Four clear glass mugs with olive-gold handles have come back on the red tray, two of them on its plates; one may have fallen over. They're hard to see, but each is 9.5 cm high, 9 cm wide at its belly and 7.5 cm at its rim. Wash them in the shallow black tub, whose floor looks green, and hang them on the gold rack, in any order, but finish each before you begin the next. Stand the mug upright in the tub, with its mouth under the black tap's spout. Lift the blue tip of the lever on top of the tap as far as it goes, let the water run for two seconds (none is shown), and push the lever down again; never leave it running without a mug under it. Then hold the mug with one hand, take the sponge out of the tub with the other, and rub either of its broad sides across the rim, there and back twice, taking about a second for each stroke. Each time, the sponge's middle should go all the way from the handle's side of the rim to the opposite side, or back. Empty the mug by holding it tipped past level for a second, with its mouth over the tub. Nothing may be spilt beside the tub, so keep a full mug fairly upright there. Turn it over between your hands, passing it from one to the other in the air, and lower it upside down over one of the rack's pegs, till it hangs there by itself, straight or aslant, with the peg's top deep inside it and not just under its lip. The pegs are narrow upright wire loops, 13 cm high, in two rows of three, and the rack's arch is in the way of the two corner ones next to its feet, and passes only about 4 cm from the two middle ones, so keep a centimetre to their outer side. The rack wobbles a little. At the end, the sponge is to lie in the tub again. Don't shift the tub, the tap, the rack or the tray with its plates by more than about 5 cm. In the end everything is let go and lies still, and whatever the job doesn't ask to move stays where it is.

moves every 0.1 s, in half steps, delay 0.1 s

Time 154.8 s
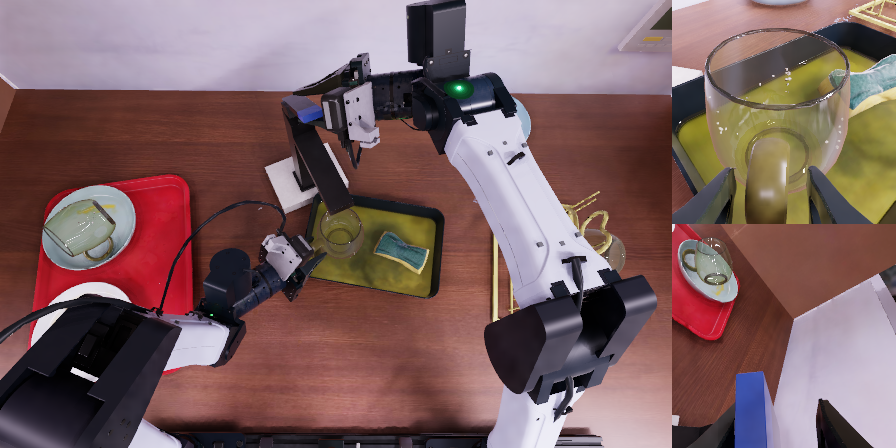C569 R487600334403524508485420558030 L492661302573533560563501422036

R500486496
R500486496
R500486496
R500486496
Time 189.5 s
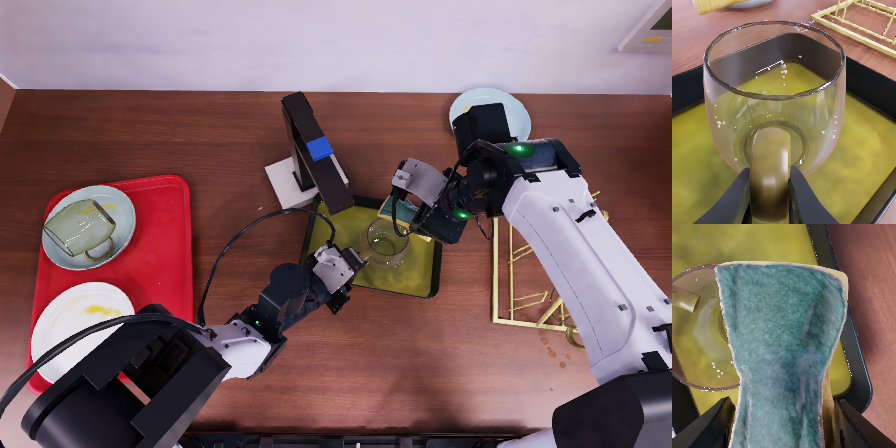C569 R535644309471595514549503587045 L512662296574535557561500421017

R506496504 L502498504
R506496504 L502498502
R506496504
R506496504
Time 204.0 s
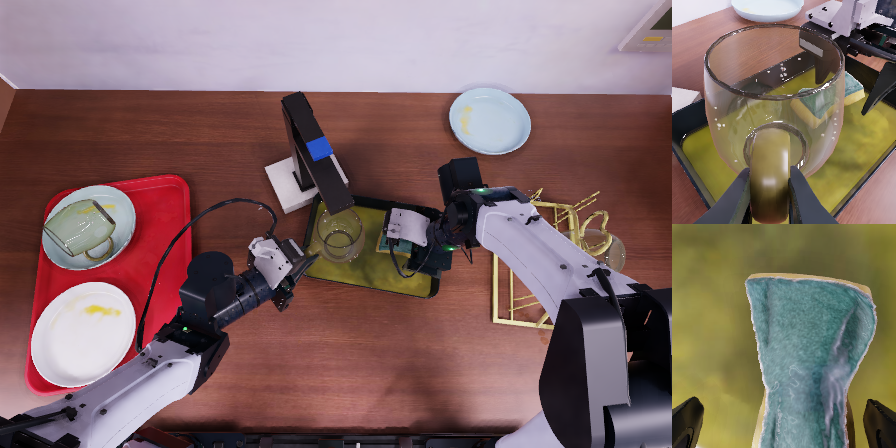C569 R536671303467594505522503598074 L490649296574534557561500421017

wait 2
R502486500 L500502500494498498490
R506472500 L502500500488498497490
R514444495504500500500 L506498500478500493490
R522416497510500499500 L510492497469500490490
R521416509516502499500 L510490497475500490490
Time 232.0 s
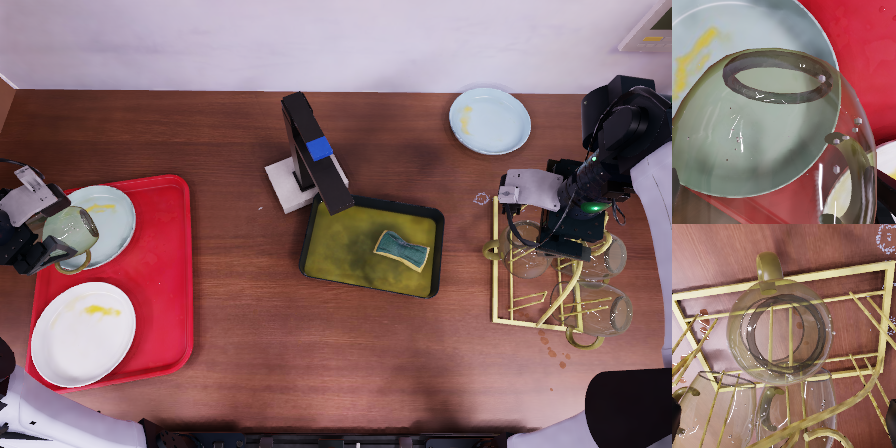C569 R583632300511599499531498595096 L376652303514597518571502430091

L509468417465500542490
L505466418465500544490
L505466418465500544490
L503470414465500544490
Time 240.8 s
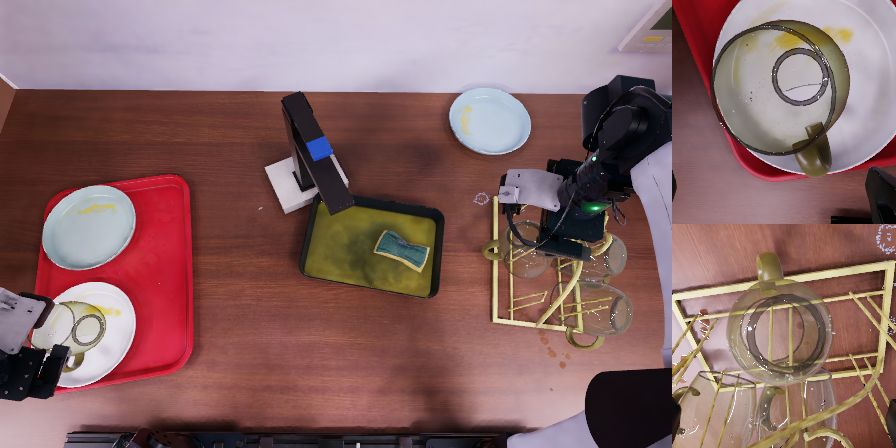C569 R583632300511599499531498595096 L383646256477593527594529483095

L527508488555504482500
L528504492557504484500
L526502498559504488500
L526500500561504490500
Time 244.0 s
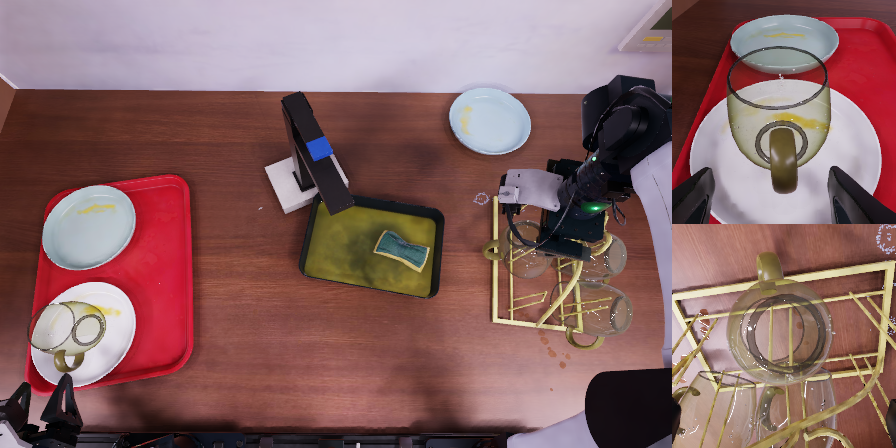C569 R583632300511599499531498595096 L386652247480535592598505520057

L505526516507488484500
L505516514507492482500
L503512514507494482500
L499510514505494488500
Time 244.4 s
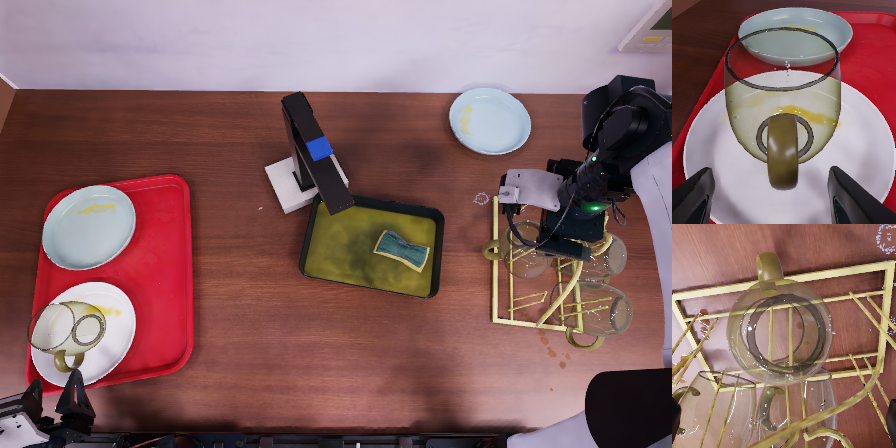C569 R583632300511599499531498595096 L386657248474534590596505526057

L501508514503496488500
L503506516503498484500
L499506516501498488500
L499506512501498492500
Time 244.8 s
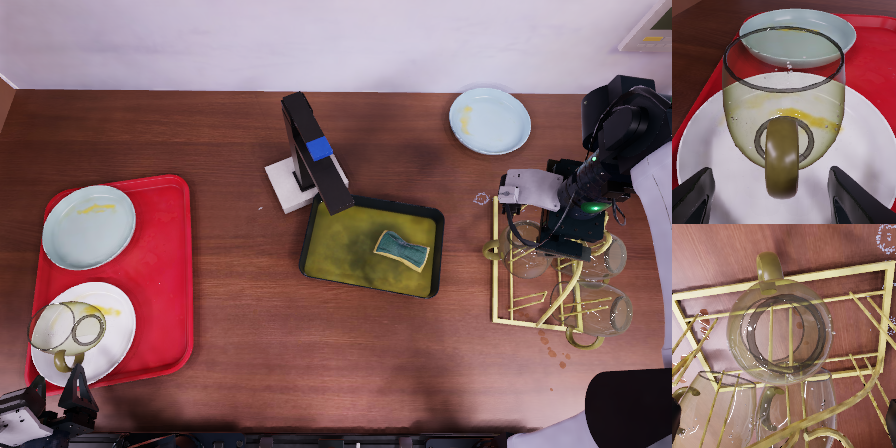C569 R583632300511599499531498595096 L385658250473532591596504528057

L499510512501498488500
L497510514499498490500
L499510512499500490500
L503514508499498486500
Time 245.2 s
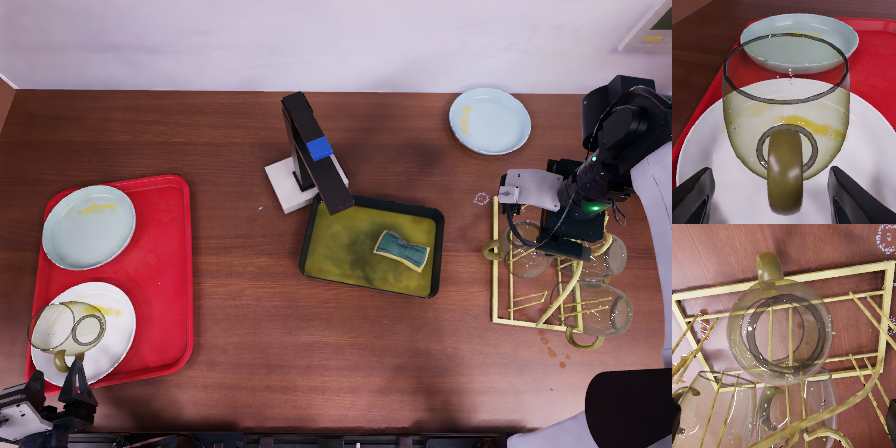C569 R583632300511599499531498595096 L384658251472531591596505528057

L500512504497498490500
L500512504497498490500
L500512502496498492500
L498512502496498492500
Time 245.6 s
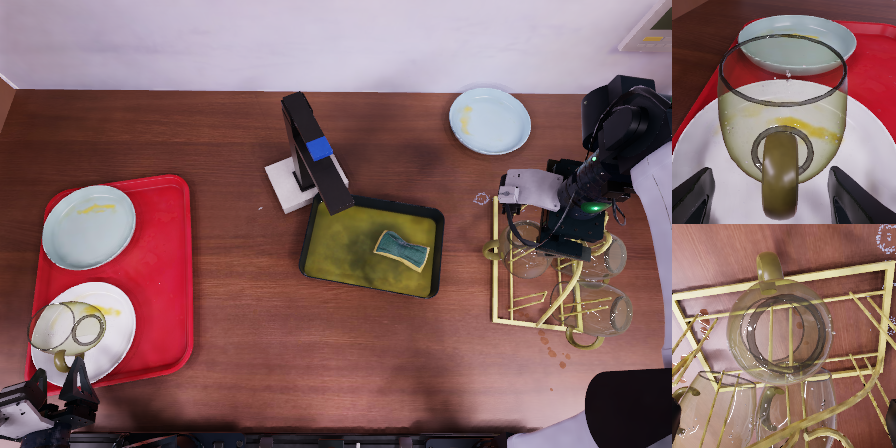C569 R583632300511599499531498595096 L385659252473531591596501528057

L498510502496500494500
L498506500
hold
L496498500
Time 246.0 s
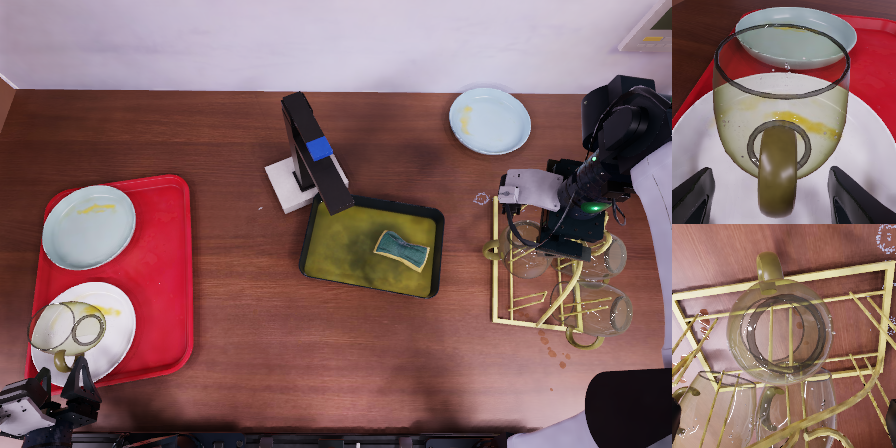C569 R583632300511599499531498595096 L385660253474533591596499528057

L496498500
L496496500
L496496498
L496496498
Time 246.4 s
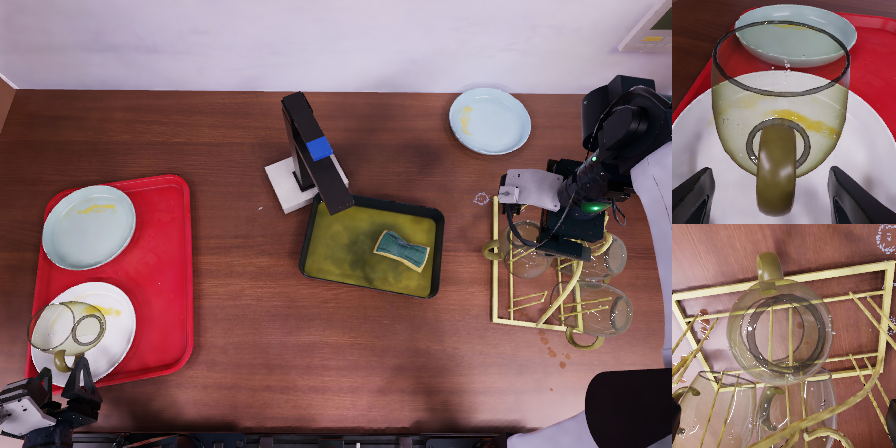C569 R583632300511599499531498595096 L385660253474534590596498528057

L494496498
L496496500
hold
hold
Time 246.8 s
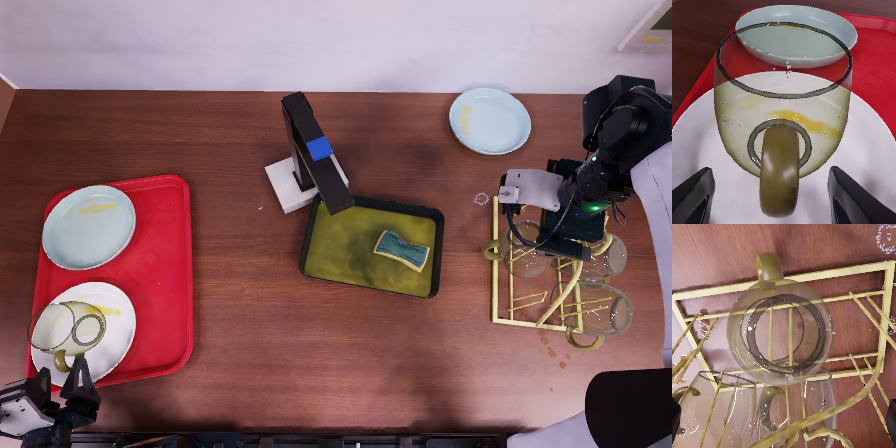C569 R583632300511599499531498595096 L385660253474534590596498528057

hold
L496502504
L495504510
R494500504504496502500 L501508512
R490500507506492504500 L509514511501498488500
R477498511515484509500 L514518507501496484500
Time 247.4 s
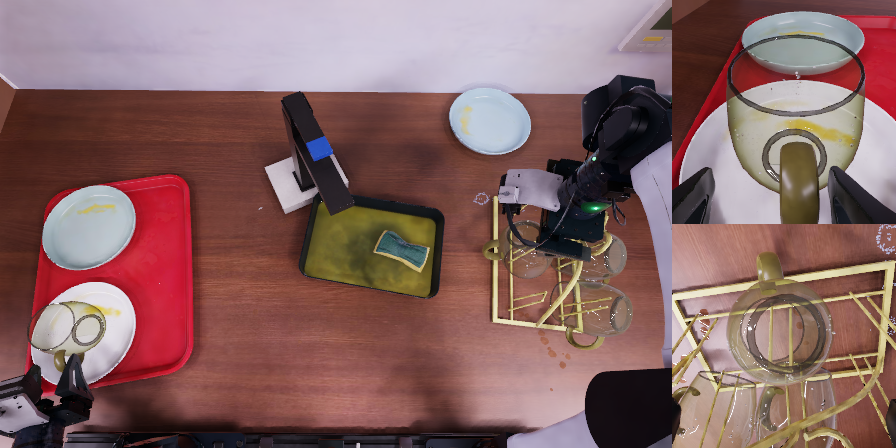C569 R583632301511599499531497595096 L382659254473532591596506527057

R463496518521476515500 L518518505501496484500
R447494519525468520500 L518518501501496484483
R439492520528464524500 L516516501501496486483
R431492516528462528460 L516514501501498488460
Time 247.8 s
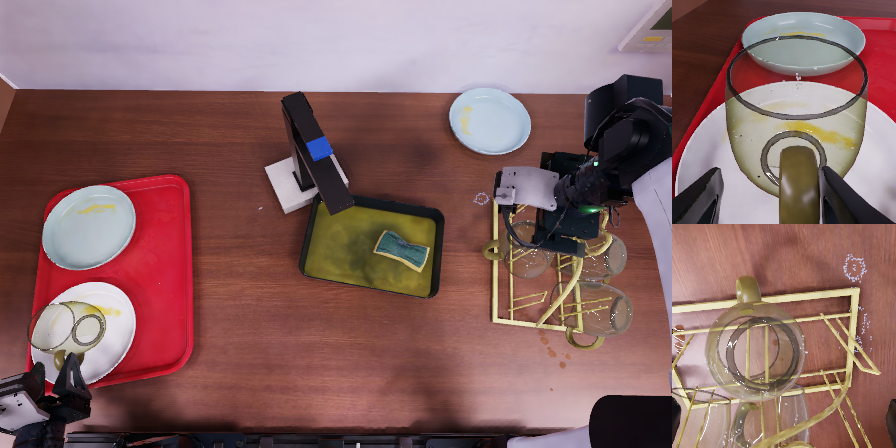C569 R579631304506599513521486597096 L382659254473532591596504527044

R427490515528460528460 L516514501501498488460
R421488513528460530472 L512510501499498492478
R417486513530460530490 L510510501499498492483
R412482510530460530495 L510510501499498492483
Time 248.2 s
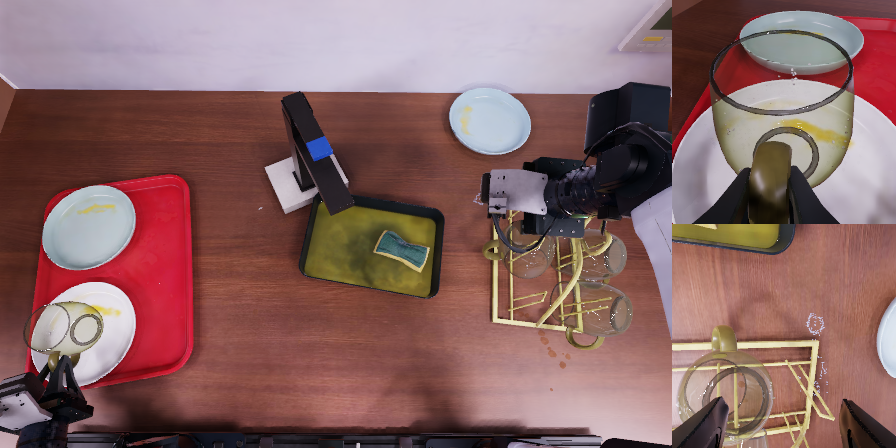C569 R571629307493596528509473596051 L383660254473532591596503528017

R410480506528458530500 L508508499499498492483
R408478504528458530500 L502486500500500500490
R408478504530460530500 L494462498501502508490
R414480501528462528500 L490432503501504514490
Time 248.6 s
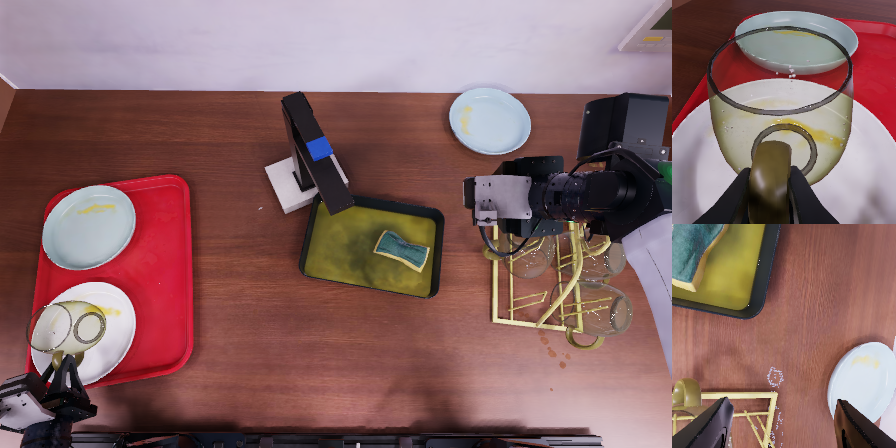C569 R558625311473586543494454588047 L385660255474533591596497528017

R420480497524464527500 L482404505502508526490
R434484496519470523500 L472390508504512536490
R434484496519470521500 L492390525506520536490
R432482498521468523500 L520404539506526530490
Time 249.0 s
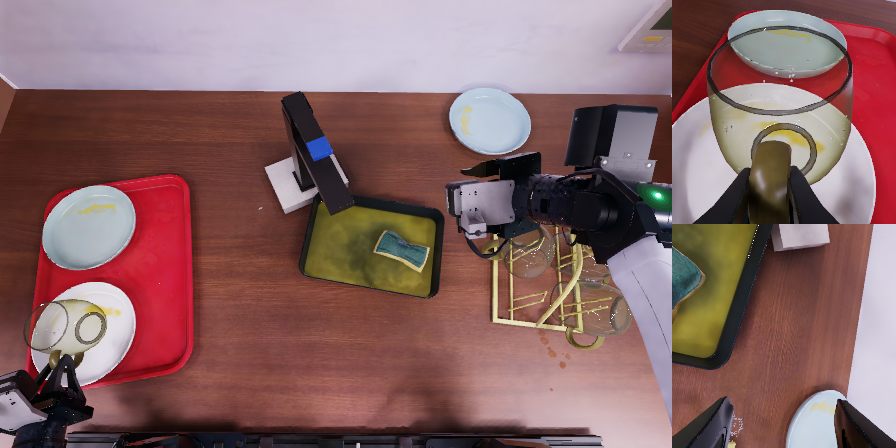C569 R548621312459577549487442580047 L387655255475537590595493529017

R440484496519472519500 L529418540506524526490
R443488494517474519500 L533432542507524522490
R445488493517474519500 L541444546507526516490
R443488494517472519500 L555454551508528507490
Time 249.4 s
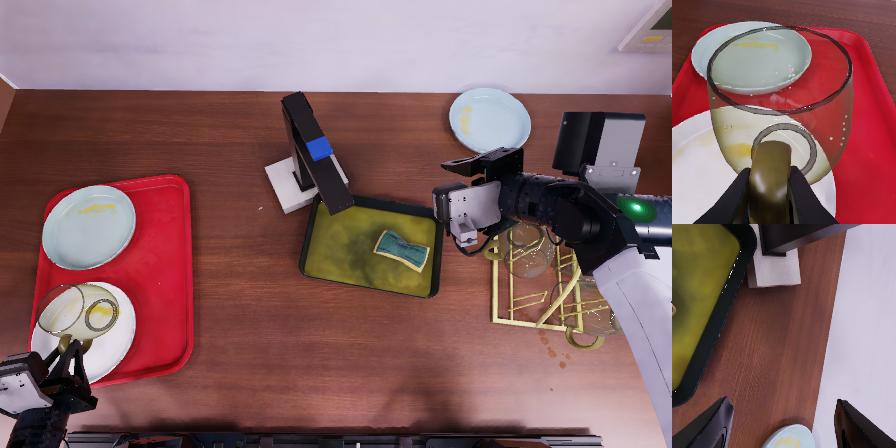C569 R540618313446566553482430569047 L395649261485539591599499517017

R457492491511478513500 L538460538510520505490
R459492491511478513500 L544462535510520503490
R458490495515476515500 L553458541508524505490
R452490495517474517500 L567454550510532505490
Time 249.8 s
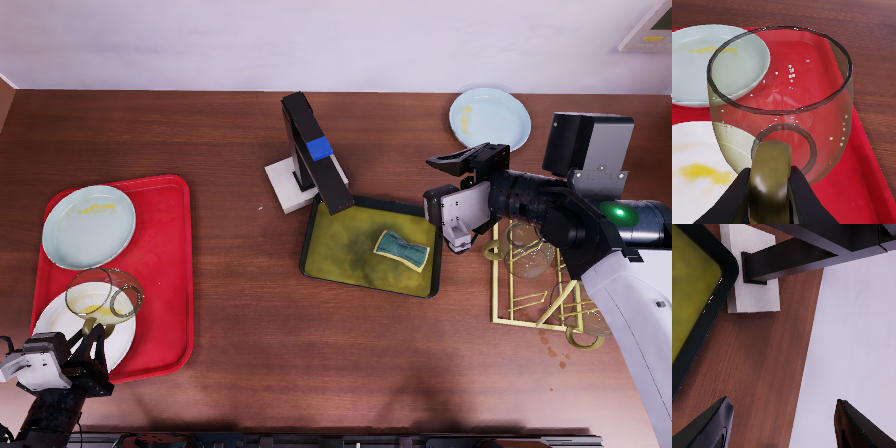C569 R534615314438558553480423560047 L404648267496541591600497505017

R459498491511478513500 L546456537510524505490
R461500490511478513500 L546458533510522503490
R462498494513476513500 L554454537512524503490
R456498497515472515500 L571450544514530503490
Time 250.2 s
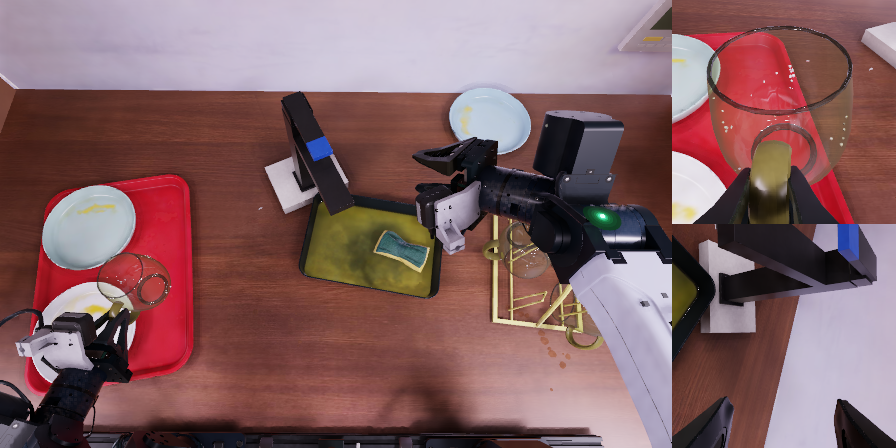C569 R528613315430549552479416550047 L414647273509542590600496492017

R466506494509476511500 L550452533512522503490
R466516496505476512500 L552456527512522501490
R464522500507476512500 L560454528514524501490
R460522503511472513500 L576450533516530501490
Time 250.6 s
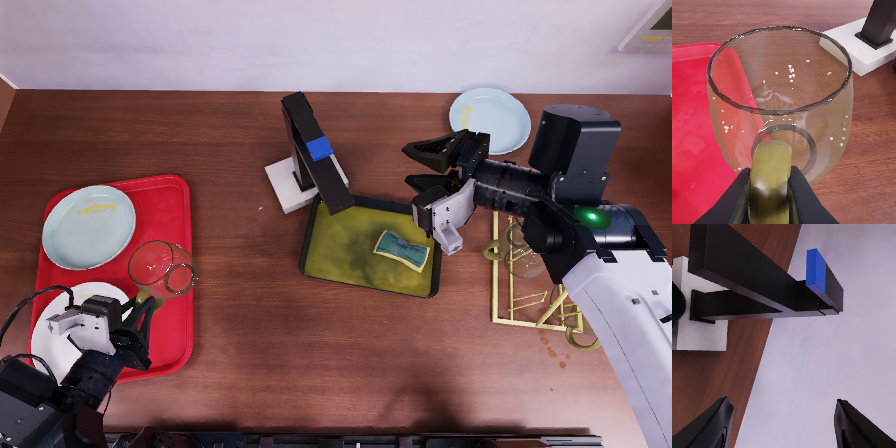C569 R524609316423539550478410538047 L425645277522542588597494479017

R470526498503478512500 L554454525514522499490
R472526498503476512500 L554458523514520499490
R470522500507474512500 L562458524516522501490
R466522502509472511500 L580456525516530499490
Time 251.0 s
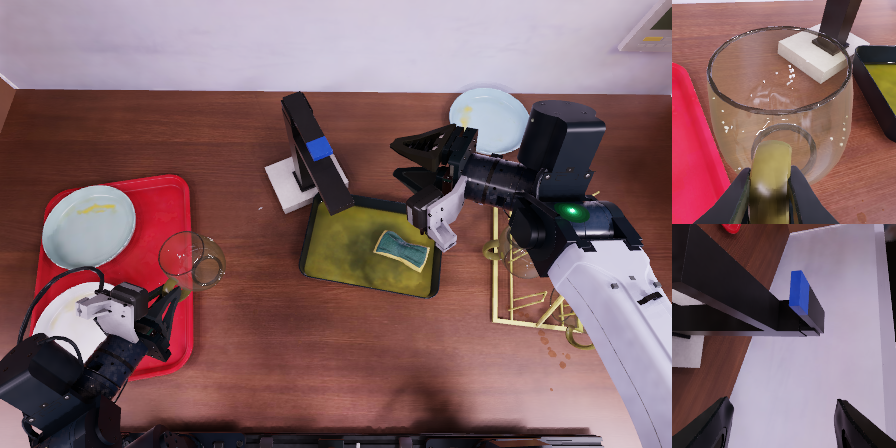C569 R520608317416531545479406527047 L436643281534540585594493465017

R472524500505476510500 L555458519514520499490
R474520502507476510500 L555462519514520499490
R472516506511476511500 L563466520516522499490
R468516508513472511500 L579468519516528499490
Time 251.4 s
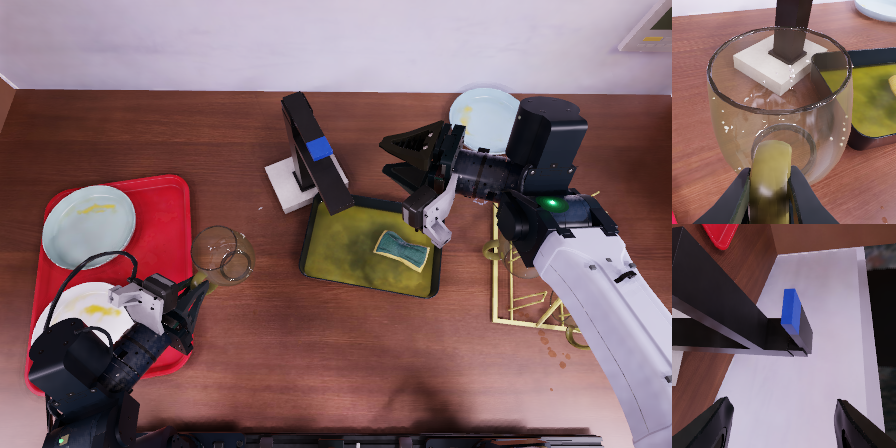C569 R516608319411524539481403517047 L448642283546537580588493453017

R474518502505478510500 L557470514514518497490
R470516504503480508500 L555468517516518499490
R462508508506482508500 L563466520518520501490
R455512515504482508500 L580462523520526501490
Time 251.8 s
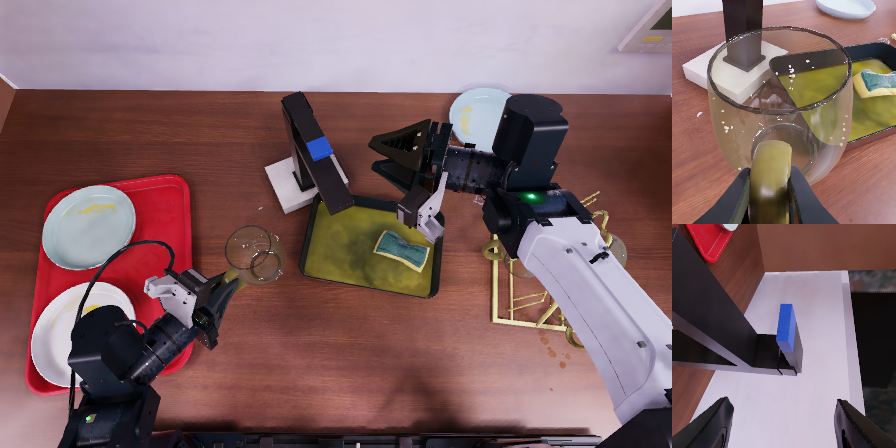C569 R512609320407518532483402508047 L459643284557536574581492442017

R467514512498486506500 L555462519518518501490
R475516510494492504500 L554458523522516501490
R477512509496494504500 L564446530528518502490
R473512510494496504500 L578446533528522502490
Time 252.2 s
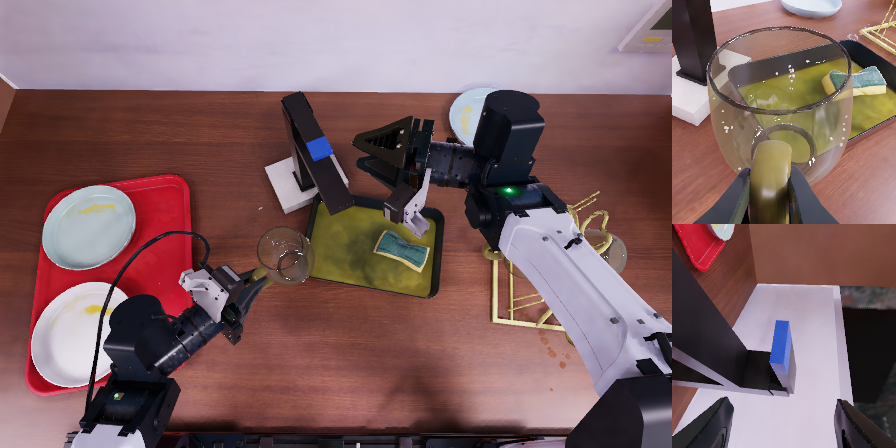C569 R507609321405515527485401503047 L471644285565535567573494432017

R479516511492496503500 L558444530526516500490
R489516513492498503500 L548442535526512500490
R497514514494500500500 L544446533526512500490
R499516512494500500500 L546454529524512500490
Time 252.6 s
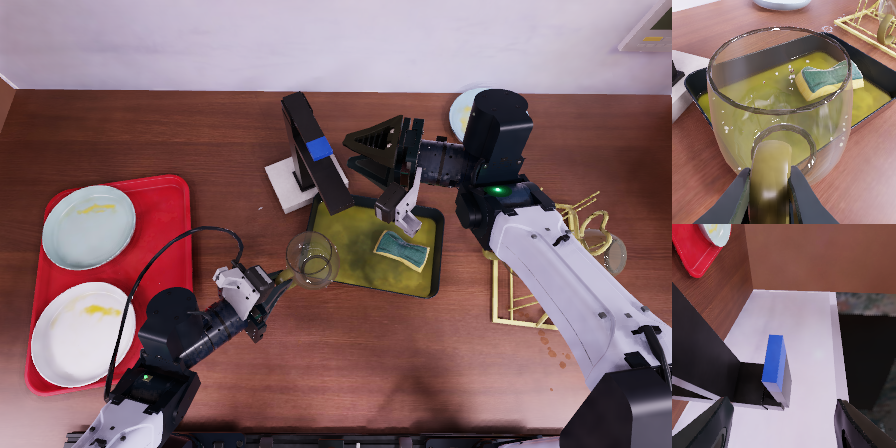C569 R504609321404514525486401503047 L480648285571536561566495425017

R499514512494500500500 L540454528524512500490
R499516510492500501500 L530444530526508498490
R499514508494500500500 L518446529522506497490
R500508504 L512452525520504497490
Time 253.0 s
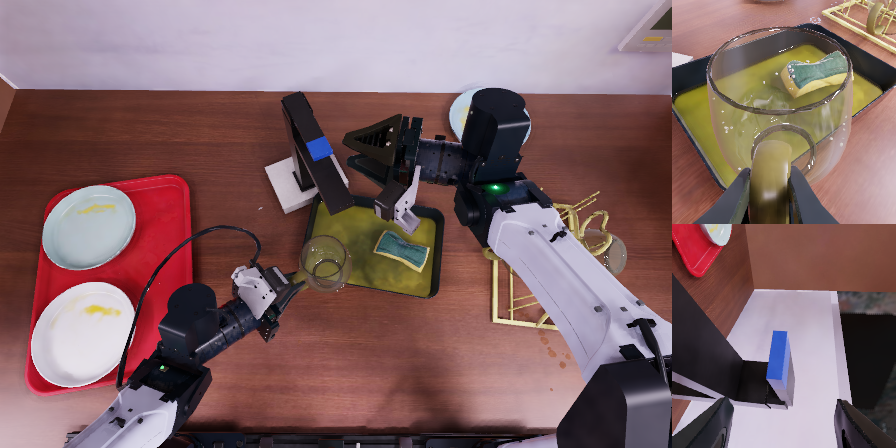C569 R504610322404515525486401504047 L484650284572538557563496423017

L511458523518504499490
L509464519516504499490
L509468517514504499490
L509474515512504499490
L509476515512504499490
L509476513512504499490
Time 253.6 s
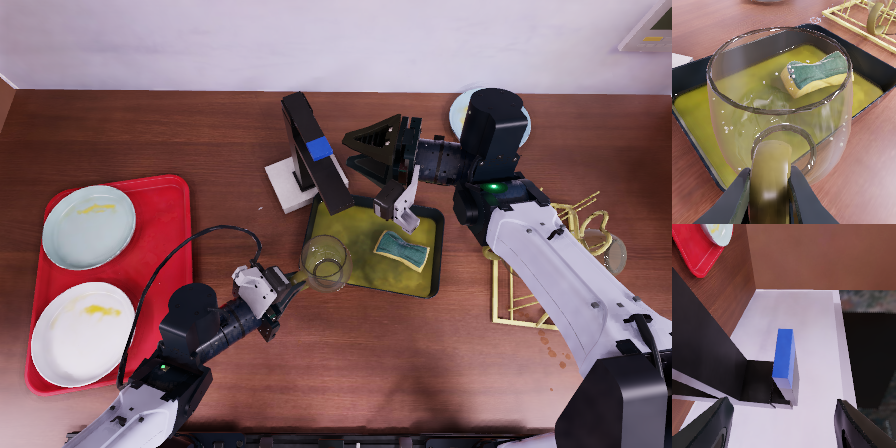C569 R504611323404515525486401505047 L485650285572538557563496423017

L507476514512504499490
L507476514512504501490
L507476514512504501490
L507476514512504499490
L507476514512504499490
L507476514510504499490
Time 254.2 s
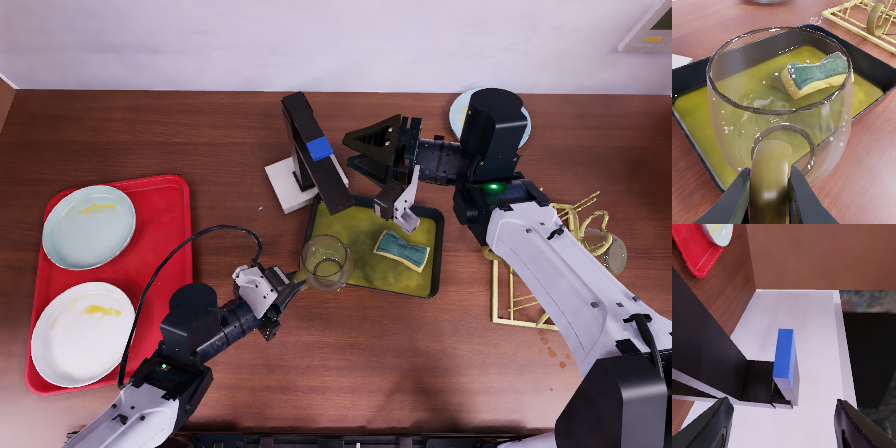C569 R504611323404515525486401505047 L485650285573538558563496423017

L507476512510504499490
L507476510508504499490
L505478510508502497490
L504478508508502497490
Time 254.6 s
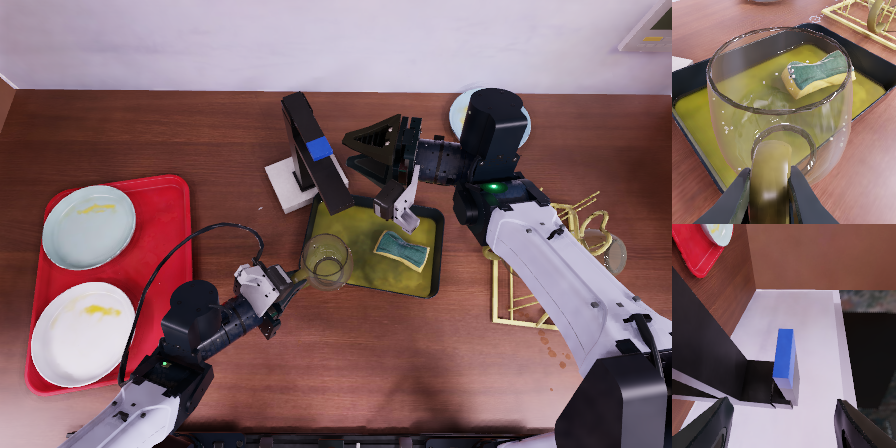C569 R504611323404515525486401505047 L485650285573538557563498422017

L504482506506502498490
L502486504
L502488502
L502492498
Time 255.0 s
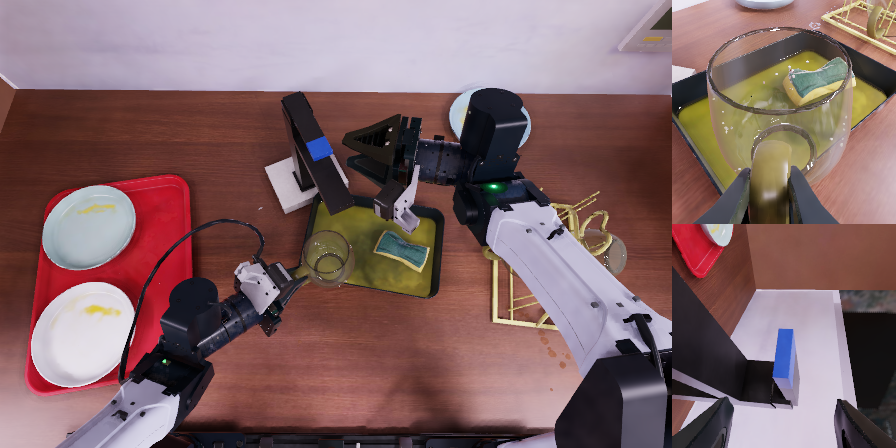C569 R504611323404515525486401505047 L486649286573537557562499422017

L502494500
L500494500
L500494500
L500494500
hold
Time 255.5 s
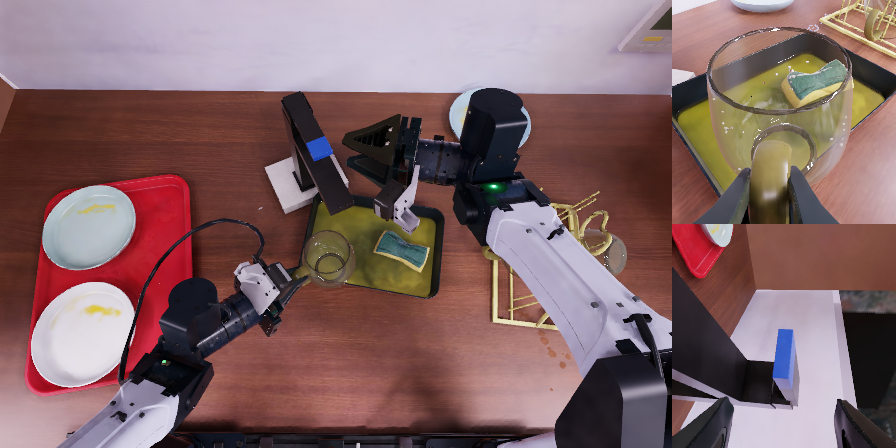C569 R504611323404515525486401505047 L486648286574536557562500421017

hold
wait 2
R488502501 L503502514502498500490
R478504503500502500500 L508502526504498500490
R458506509498504498500 L513520547504496502490
